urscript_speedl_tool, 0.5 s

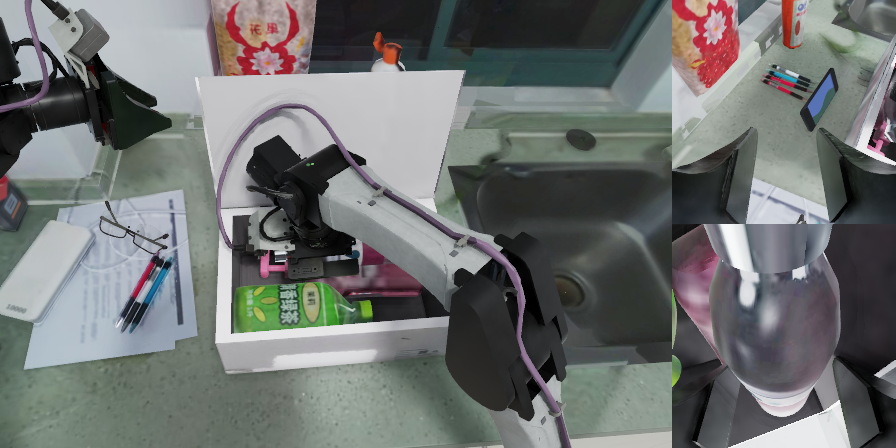R 60 616 406, 14 93 33, -11 -32 94, 74. L -223 450 507, 80 18 57, 58 -1 -81, 48. Camera 715, 6 81 58, 100 -7 0

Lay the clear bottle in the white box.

speedl(in_tool([-0.011, 0.015, -0.086, 0.00, -0.01, -0.01]), a=5) # right
rq_move(36) # right
speedl(in_tool([0.000, 0.000, 0.000, 0.00, 0.00, 0.00]), a=5) # left
rq_move(114) # left
